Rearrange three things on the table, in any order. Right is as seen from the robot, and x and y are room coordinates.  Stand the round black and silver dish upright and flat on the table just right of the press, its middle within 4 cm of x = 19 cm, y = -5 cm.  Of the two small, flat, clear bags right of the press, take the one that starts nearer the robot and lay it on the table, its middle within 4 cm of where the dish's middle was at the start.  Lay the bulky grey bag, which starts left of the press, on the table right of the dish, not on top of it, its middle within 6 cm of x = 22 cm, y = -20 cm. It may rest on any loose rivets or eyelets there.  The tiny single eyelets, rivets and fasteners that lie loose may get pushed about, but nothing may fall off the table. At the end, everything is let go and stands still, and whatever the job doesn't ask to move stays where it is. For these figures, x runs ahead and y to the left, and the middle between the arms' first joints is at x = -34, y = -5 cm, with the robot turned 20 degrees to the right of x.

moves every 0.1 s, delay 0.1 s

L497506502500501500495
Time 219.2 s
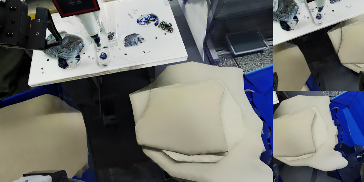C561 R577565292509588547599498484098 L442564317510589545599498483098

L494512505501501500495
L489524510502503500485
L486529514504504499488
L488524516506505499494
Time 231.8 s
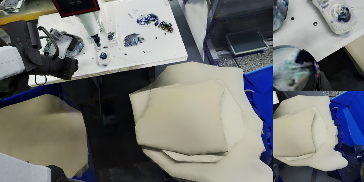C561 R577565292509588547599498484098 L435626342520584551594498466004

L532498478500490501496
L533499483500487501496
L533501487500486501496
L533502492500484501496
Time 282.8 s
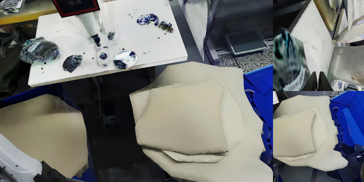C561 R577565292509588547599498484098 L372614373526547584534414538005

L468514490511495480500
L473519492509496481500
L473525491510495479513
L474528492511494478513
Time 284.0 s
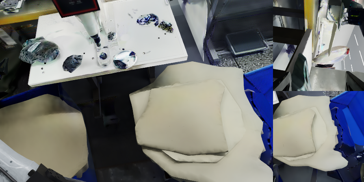C561 R577565292509588547599498484098 L353630368516512598489402514066

L503527498503499494500
L503524499502499495510
L503524499502498495510
L503526499502498495505
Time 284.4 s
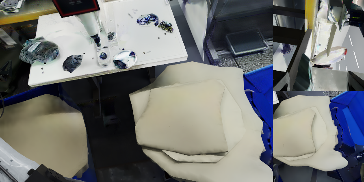C561 R577565292509588547599498484098 L353633368515508599485402510073

L503528499501498495500
L504527499501499495500
L504523500500500496500
L504519500500500497500
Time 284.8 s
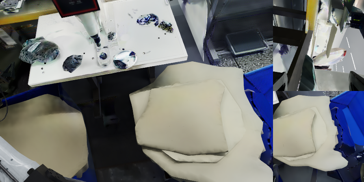C561 R577565292509588547599498484098 L353636367514506599482402508075

L503517500
L503517500
L503517500
L504517500
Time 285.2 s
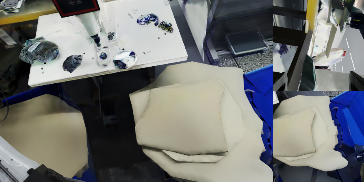C561 R577565292509588547599498484098 L353636367513505599482402508075

L503516501
L502509501
L501501502
L500496502
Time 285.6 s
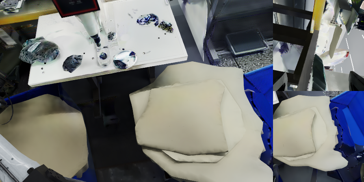C561 R577565292509588547599498484098 L355641367514507599479403509075

L499495501
L499497500
L500499500
hold
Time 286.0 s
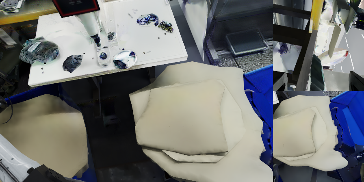C561 R577565292509588547599498484098 L354641367514506599480402508075

L503499502500501500500
L506499503500502500500
L514499507500505500500
L522499511500508500500
L528498514500511500500
L533498516500513500500
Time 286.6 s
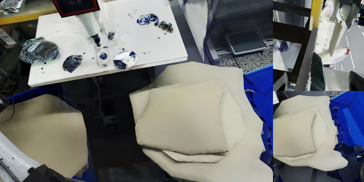C561 R577565292509588547599498484098 L358640370517505598481402509075

L533499514500513499493
L531501512499512499493
L527502509498510498492
L523502507498508498500
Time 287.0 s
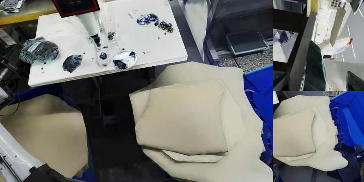C561 R577565292509588547599498484098 L367638375527504596483402509068

L517502504498506498500
L513501502498505499500
L508501500498504499500
L505501499498503499500
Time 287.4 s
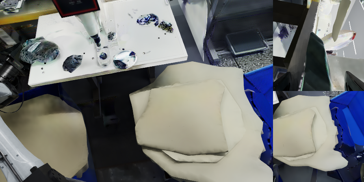C561 R577565292509588547599498484098 L372639377532504595483402510065

L504501498499503499460
L504500498499503499460
L504500498499503499460
L504501498498503499467
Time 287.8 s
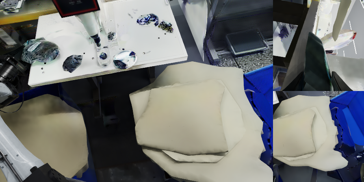C561 R577565292509588547599498484098 L372639378532504595483402510032

L504501498498503499469
L504501498498502498469
L504501498498502498469
L504498498498502498490
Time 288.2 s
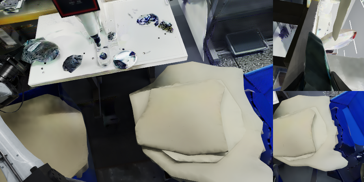C561 R577565292509588547599498484098 L372639378532504595484402510031

L504494498498502498490
L504485498498502498490
L504476498
L507464494
